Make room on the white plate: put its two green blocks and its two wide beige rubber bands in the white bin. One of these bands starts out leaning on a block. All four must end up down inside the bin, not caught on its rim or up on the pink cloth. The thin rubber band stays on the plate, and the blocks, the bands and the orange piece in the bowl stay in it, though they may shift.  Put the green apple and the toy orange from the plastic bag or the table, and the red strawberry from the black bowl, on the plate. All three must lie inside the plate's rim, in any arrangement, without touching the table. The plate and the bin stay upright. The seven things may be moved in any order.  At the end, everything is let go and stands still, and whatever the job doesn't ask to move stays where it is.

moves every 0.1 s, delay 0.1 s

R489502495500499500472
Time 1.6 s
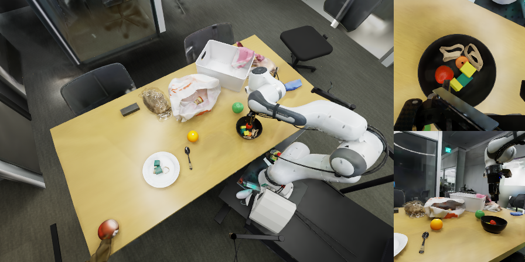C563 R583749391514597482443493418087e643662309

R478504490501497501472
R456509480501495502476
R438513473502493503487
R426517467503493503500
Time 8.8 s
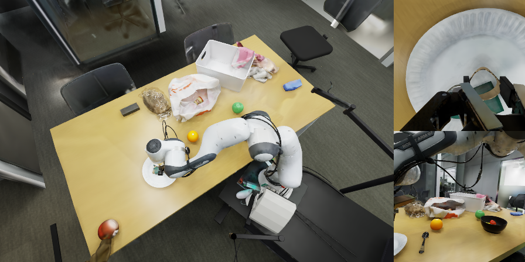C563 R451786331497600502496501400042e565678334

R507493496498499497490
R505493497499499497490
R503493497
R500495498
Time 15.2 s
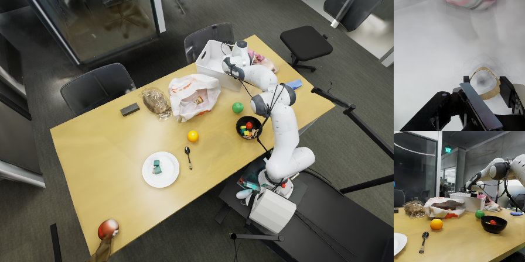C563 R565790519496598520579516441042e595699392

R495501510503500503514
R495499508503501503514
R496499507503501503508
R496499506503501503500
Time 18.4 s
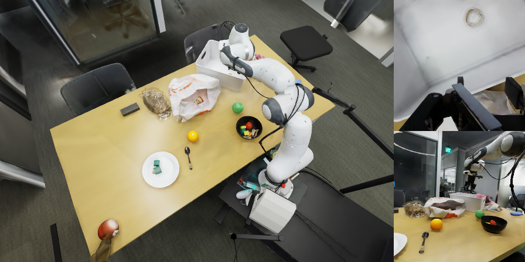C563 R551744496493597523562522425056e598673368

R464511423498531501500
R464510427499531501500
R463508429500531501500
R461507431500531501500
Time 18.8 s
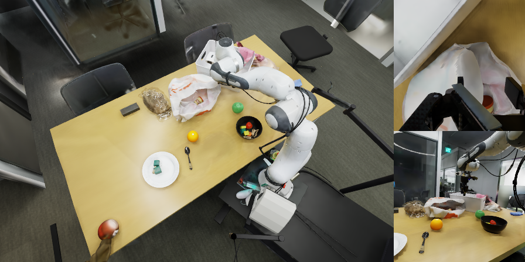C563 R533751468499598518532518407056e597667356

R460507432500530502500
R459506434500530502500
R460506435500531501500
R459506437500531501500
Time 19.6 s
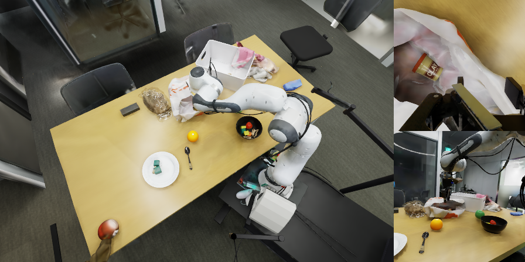C563 R501761423502599513470513405056e592664345

R457507440499531499500
R454510441498532499500
R451510442498532499500
R448510443498532500500
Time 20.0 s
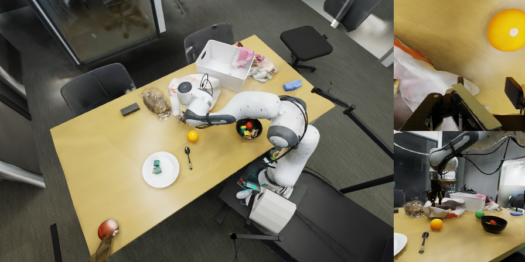C563 R487765401502599510443510419056e588665342

R446509443497532500500
R445509443497532500500
R444510443497531500500
R443510442497531499500
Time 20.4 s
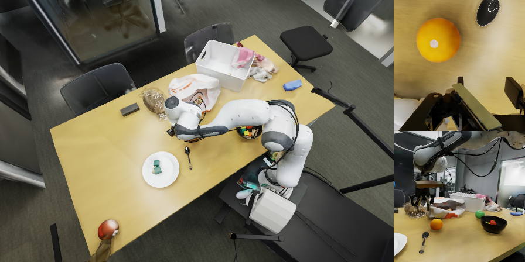C563 R472770379501600506420505440056e580668340

R442511442497531499500
R441511441497531499500
R444510445498530499500
R446510449498528499500
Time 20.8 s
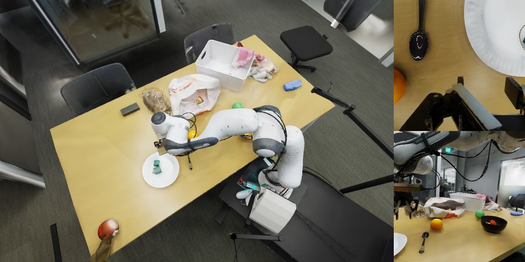C563 R456775358500600502405501467056e570674336

R454507459498524499500
R461505468499520499500
R472502482499515498500
R480499492500511497500
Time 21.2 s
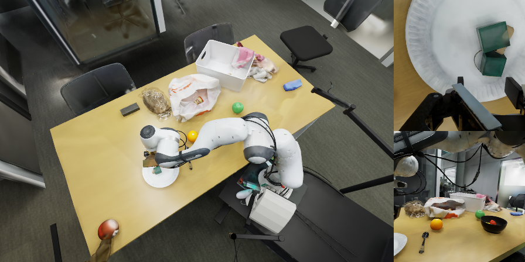C563 R444779342498600500401498490056e562681333

R488497500500507497500
R493495505500504497500
R496494506500502497500
R498494507501501497500
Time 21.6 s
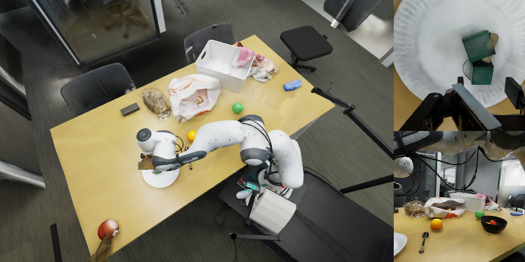C563 R440779339497600499400497496056e559684332

R499494507501501497500
R499495507501501497500
R498495506501501497500
R498496503
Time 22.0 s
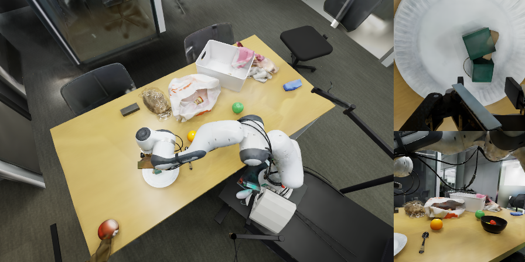C563 R440779341499600500400499497056e558685332

R498497501
R498498499
R500499499
R501500500
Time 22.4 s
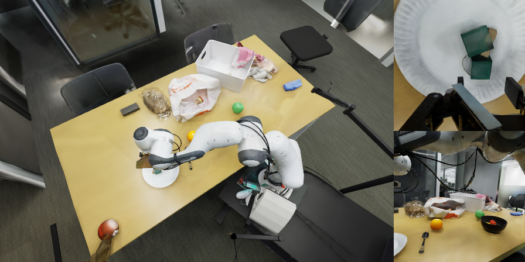C563 R440778341500600500400500497056e557686332

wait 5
R501511499500501500500
R500522497500502500500
R499532497
R497538497
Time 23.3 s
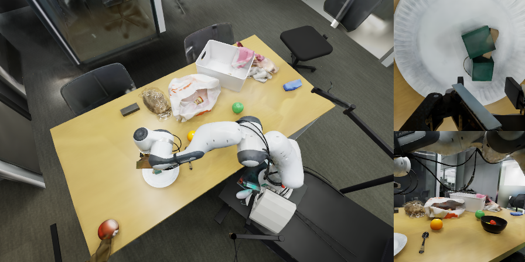C563 R440781341502600500400502499056e556687332

R495534498
R495527499
R496520500500501503500
R496515500500501503500
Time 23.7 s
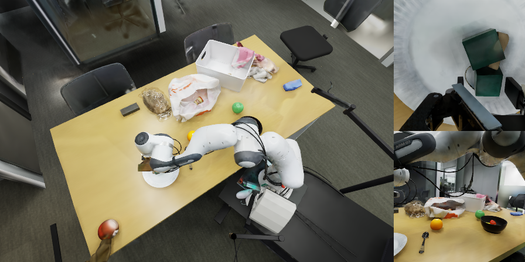C563 R440791340503600500400503499056e554690332

R496509500500500503500
R496506500500500503500
R496503500500500503460
R496502500500500503460
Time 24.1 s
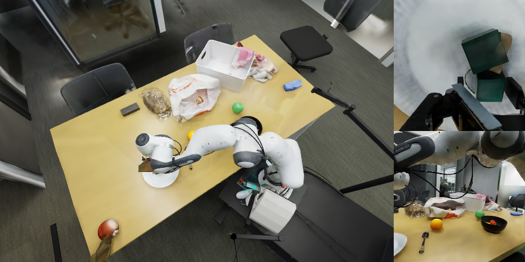C563 R440793340503600499400503500054e553691332

R496502500501500503460
R497502500501500503460
R498502500501500502468
R500502500500500502468
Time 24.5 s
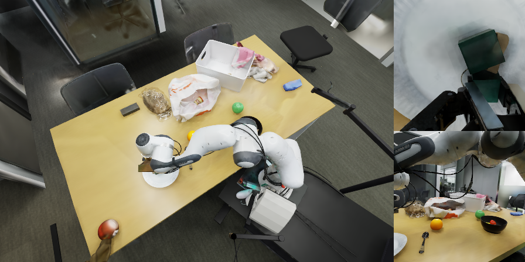C563 R439793340501600500400501500031e553691332

R501502500500500501468
R502502500
R502502500
R502502500
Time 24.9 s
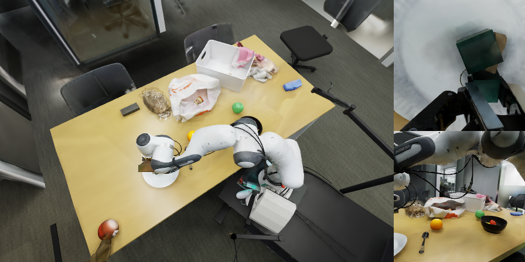C563 R439793340500600500400500500031e553691332

R502502500
R502493500
R502484500
R502474500
R503465500
R504465500
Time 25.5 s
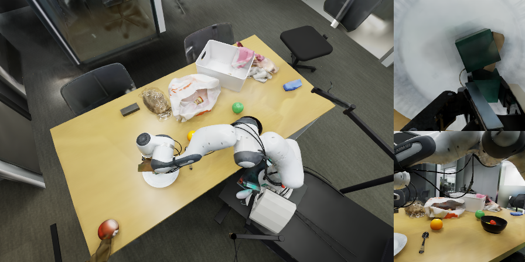C563 R438791340499600500400499500031e554690332

R506469499
R506478499
R506486499500500497490
R506490499500500497490
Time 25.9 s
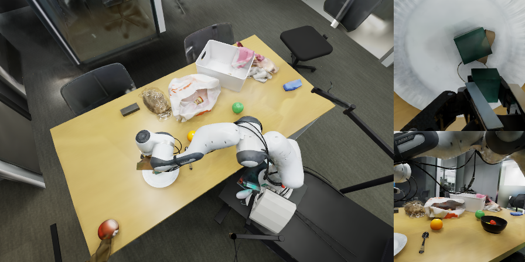C563 R438785341497600500400497500031e556687332

R506492499500500497490
R506492499500500497490
R506492499500500497490
R504492500
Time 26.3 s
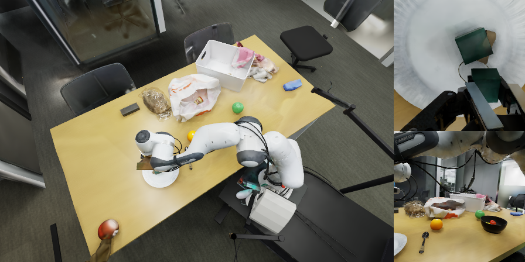C563 R439784340498600500400498500031e556687331

R502493500
R500496500
hold
hold
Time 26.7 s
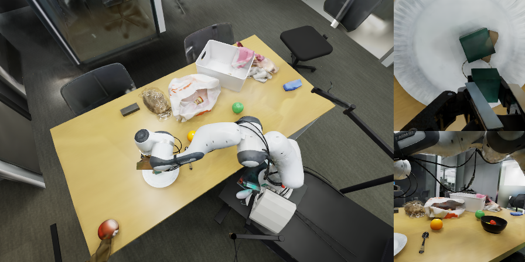C563 R440782340500600500400500500031e556687331

R499502500
R499502500
R499502500
R499502500
R499502500
R499502501
R499502501
R499502500
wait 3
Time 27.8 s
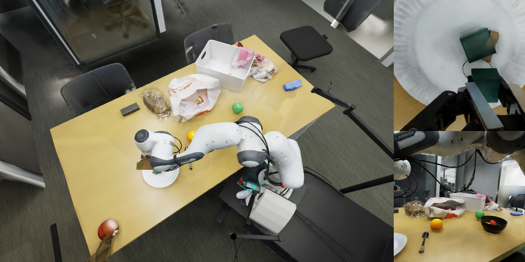C563 R440782340500600500400500500031e556687331

hold
R498499500
R498499500
R505497510500498500490
R513495520501496500490
R528490539502492499490
R543484555503488499490
R556479567504485499490
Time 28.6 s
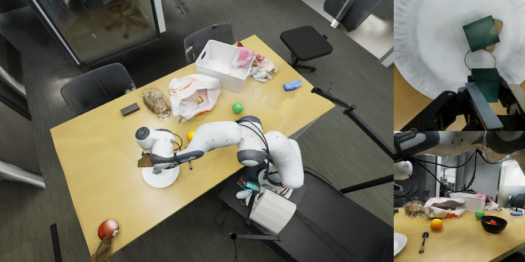C563 R441782346501600501400501497031e558686333

R564476571504484499490
R566476569504483500490
R567477566505482500490
R567479564505482500490
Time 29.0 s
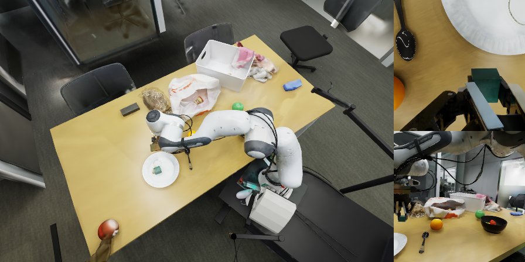C563 R455776369503600505401503484031e566678338

R566480563505482500490
R565480563505482500490
R564481563505482500490
R562481563505482500490
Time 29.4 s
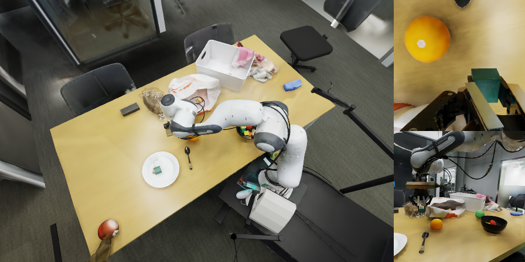C563 R472770391503599510405506470031e577671341

R561481563505481501490
R560481563505481501490
R560481563506481500490
R559481562506482500490
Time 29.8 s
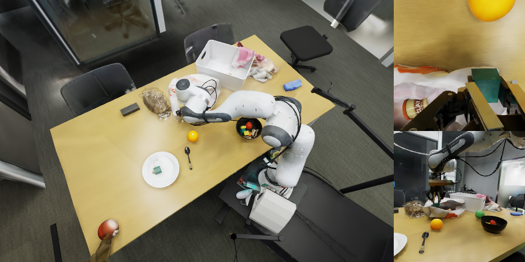C563 R488764413502599514410508457031e586667344

R557481562506482500490
R556481562506481500490
R556481563506481500490
R555481563506481499490
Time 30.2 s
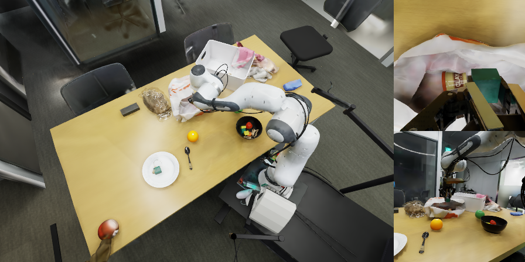C563 R505758435500598518418511444031e592665346

R554481563506481499490
R552481563506482500490
R550480565506482500490
R548479566505482500490
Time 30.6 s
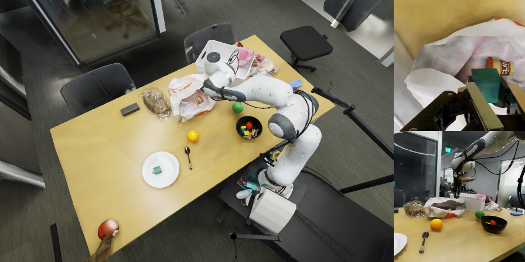C563 R522753456499597523428515433031e596664349

R546480568505482500490
R544481571505482500490
R543484574506482500490
R543487577506482499490
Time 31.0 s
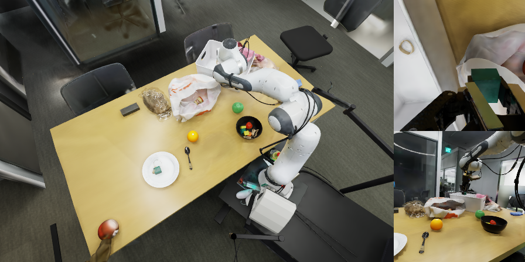C563 R537747472496596526437518424031e599665353

R542489579506481499490
R537502579506481499490
R532513578506482498490
R521532569505487498490
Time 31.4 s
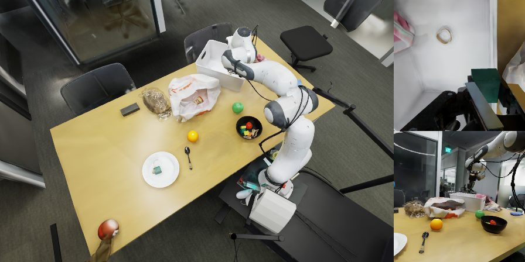C563 R553743496491595530451522415031e598670364

R510546562504491499490
R498557551503494500490
R492563544503496501490
R489564539503496501490
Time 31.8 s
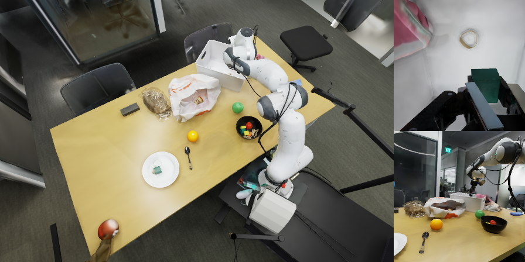C563 R559757511491595531458524413031e595680376

R489564536503497501490
R491559533502497501490
R492556532502497502490
R493544528503497502490
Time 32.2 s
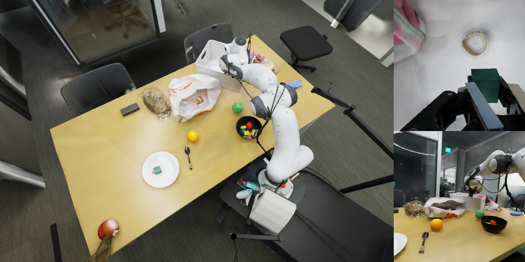C563 R556777519492595530459524412031e592692385

R494535525503498502490
R495523520503498502490
R496514517503498502490
R497506513503498502514
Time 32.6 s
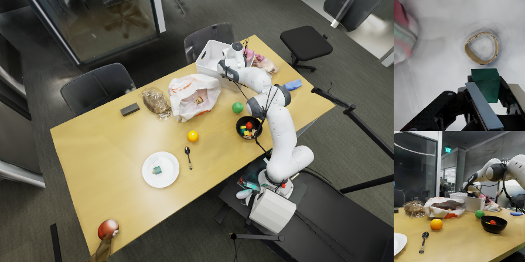C563 R555789523492595531459525412031e590701391

R499502511502498502514
R499500508502498503514
R500499507502498503508
R500500505502498502500
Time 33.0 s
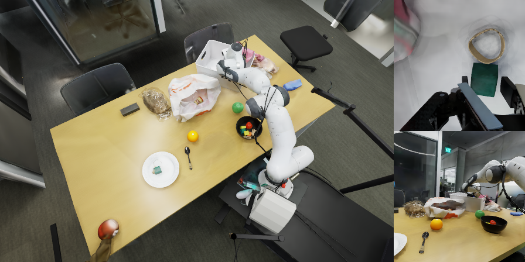C563 R554790525492595531459525412045e590703392

R500500505502498502500
R500501504
R501501503
hold
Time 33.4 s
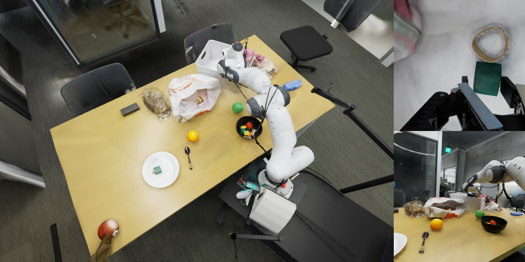C563 R554789526490594532460526412045e591703392

hold
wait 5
R501488495
R503476491
R505451482
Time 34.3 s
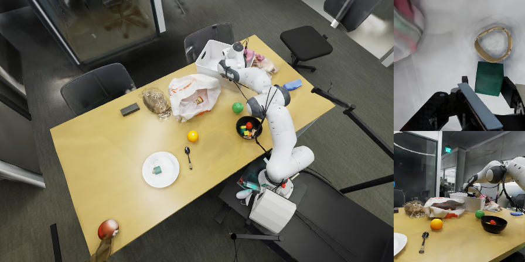C563 R554789527489594533460526412045e591703392

R509430472
R512416461
R517410452496500498500
R516412444495501497500
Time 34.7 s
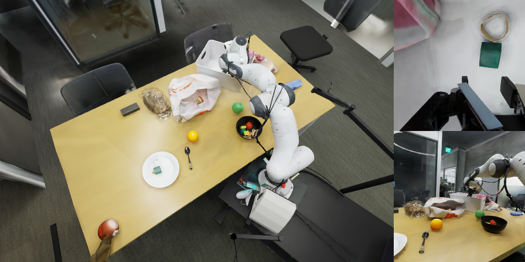C563 R554770525487592536460529413045e593694387

R514416439495501497500
R502432427494501497516
R491445418494501496516
R478470409493501496513
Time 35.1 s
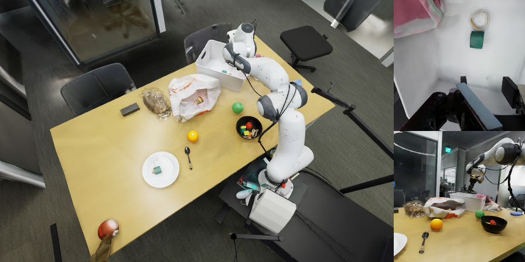C563 R553744512486593535462528412054e596679375

R469488405493500496500
R465504404492500496500
R464512405493500495500
R464514407494501495500
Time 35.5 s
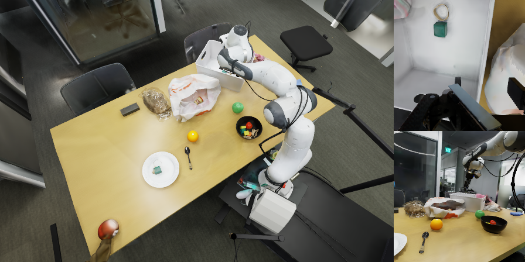C563 R540738489487594530465524410062e598669361

R465513410494501496500
R465511412495501496500
R466510415496501496500
R466509417496501496500
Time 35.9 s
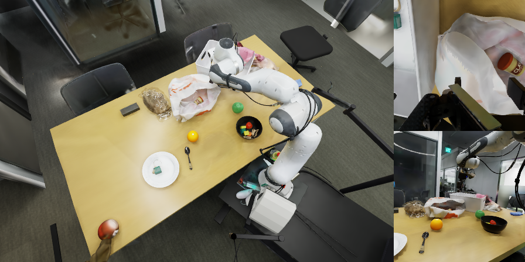C563 R523743464489596525468520407062e599664351

R466509418496501496500
R467509419496501496500
R467508421497501495500
R467508422497501495500
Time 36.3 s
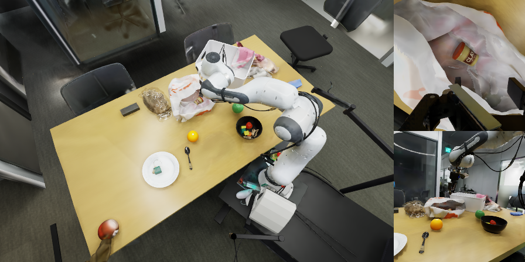C563 R507747440489597520470516406062e599662345

R467508424497501495500
R467508426497501495500
R467508428497501495500
R465508429498501495500
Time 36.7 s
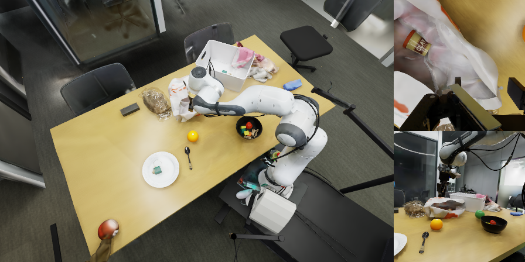C563 R492750415490598515474512404062e597662341

R463510431498501494500
R460511433498501494500
R457511435498502494500
R454510437498502494500
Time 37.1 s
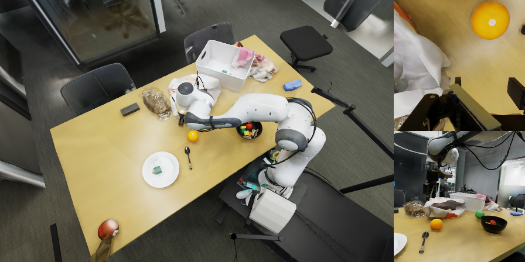C563 R479753391491599511477509403062e593662338

R453510438498502494500
R451510439499501494500
R450510440499501494500
R449511440499501494500
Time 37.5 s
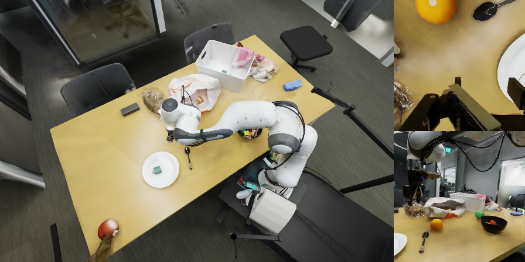C563 R464757367493600506479505402062e583666337

R448511439499502495500
R448512440499502495500
R447513440499502495500
R453524449499501495500
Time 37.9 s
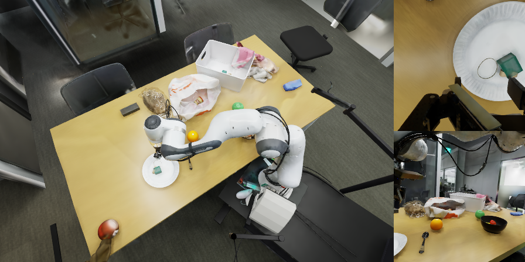C563 R449760345494600502482501402062e571674335

R458535458500501495500
R470542476500502495500
R481544491501502495500
R490533502502503496500
